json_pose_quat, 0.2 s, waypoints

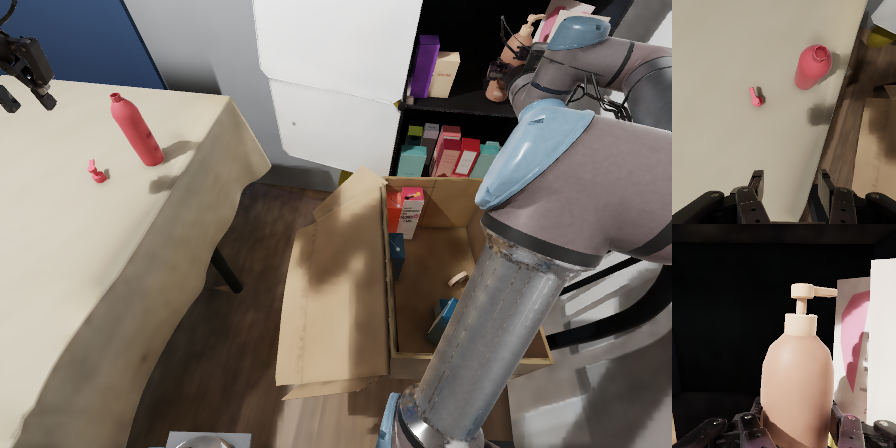R 889 -439 112, 97 -15 -18, -16 -99 0, 56. L 510 498 262, -3 2 -100, 11 -99 -2, 53. Camera 72 -12 559, 57 3 -82, 2 -100 -2
{"right": {"position": [0.889, -0.439, 0.112], "rotation": [0.050, 0.766, -0.060, 0.638], "gripper": 0.056}, "left": {"position": [0.510, 0.498, 0.262], "rotation": [0.010, -0.998, -0.054, 0.015], "gripper": 0.053}}

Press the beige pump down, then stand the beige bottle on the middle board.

{"right": {"position": [0.889, -0.439, 0.111], "gripper": 0.016}, "left": {"position": [0.509, 0.498, 0.262], "rotation": [0.010, -0.998, -0.054, 0.016], "gripper": 0.052}}
